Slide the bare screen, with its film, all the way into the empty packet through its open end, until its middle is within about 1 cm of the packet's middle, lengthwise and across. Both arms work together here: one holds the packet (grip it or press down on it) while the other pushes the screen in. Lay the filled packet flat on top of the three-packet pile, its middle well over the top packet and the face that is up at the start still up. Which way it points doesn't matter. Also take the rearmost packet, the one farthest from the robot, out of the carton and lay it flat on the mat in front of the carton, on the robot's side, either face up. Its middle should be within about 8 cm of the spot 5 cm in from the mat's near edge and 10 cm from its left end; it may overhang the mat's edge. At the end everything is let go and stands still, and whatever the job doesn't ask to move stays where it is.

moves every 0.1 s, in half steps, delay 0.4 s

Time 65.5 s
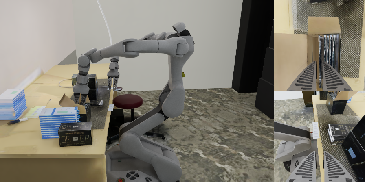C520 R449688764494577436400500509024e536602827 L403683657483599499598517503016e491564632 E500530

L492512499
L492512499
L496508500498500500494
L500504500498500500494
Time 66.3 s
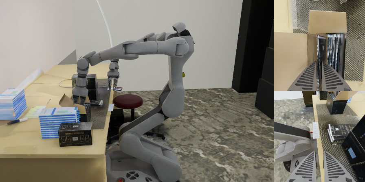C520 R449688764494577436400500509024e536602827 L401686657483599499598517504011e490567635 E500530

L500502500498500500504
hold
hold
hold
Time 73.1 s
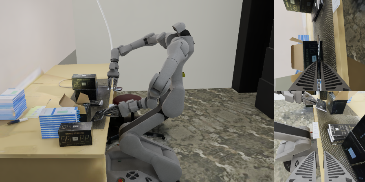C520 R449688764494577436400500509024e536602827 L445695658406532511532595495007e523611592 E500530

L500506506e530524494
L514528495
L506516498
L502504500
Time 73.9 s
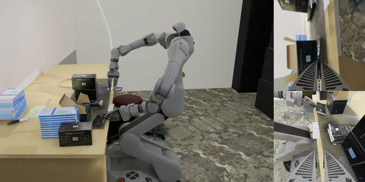C520 R449688764494577436400500509024e536602827 L445699658406532511531595495007e528616591 E500530

hold
hold
hold
L496498500499500488524
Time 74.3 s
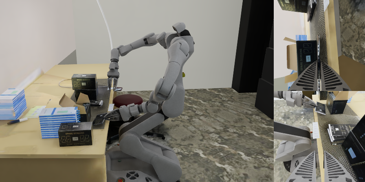C520 R449688764494577436400500509024e536602827 L446699658406532511531595495007e529617591 E500530

L492498499498500474524
L488490495496498470514
L486484495496498470500
L502488496496500476500
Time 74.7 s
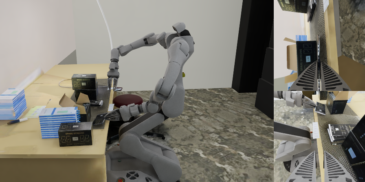C520 R449688764494577436400500509024e536602827 L446700659408538512538592495022e528613590 E500530

L514488497497500482500
L524480498497500484500
L526468500497500486500
L518454497499500492500
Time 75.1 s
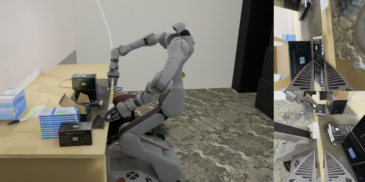C520 R449688764494577436400500509024e536602827 L447699659418557510556582493029e524603588 E500530

L512446497498500494500
L504466496
L498484498
hold
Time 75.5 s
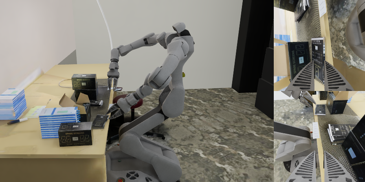C520 R449688764494577436400500509024e536602827 L451694659423563510563577492029e523597587 E500530

hold
hold
hold
hold
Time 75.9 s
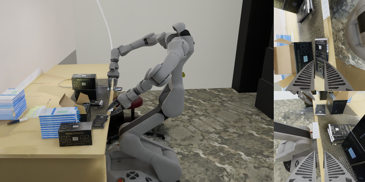C520 R449688764494577436400500509024e536602827 L452690659424564509564576491029e523594586 E500530

hold
hold
hold
hold
hold
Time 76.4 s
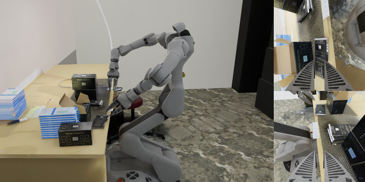C520 R449688764494577436400500509024e536602827 L452690659424565509564576491029e523593586 E500530

hold
hold
hold
hold
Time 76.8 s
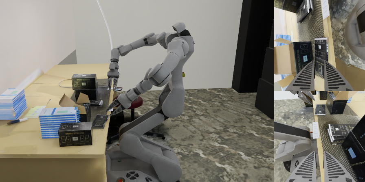C520 R449688764494577436400500509024e536602827 L452690659424565509564576491029e523593586 E500530

hold
hold
hold
hold
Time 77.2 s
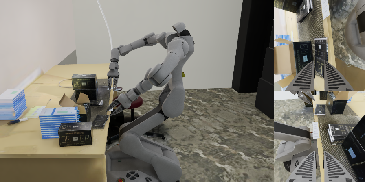C520 R449688764494577436400500509024e536602827 L452690659424565509564576491029e523593586 E500530

done
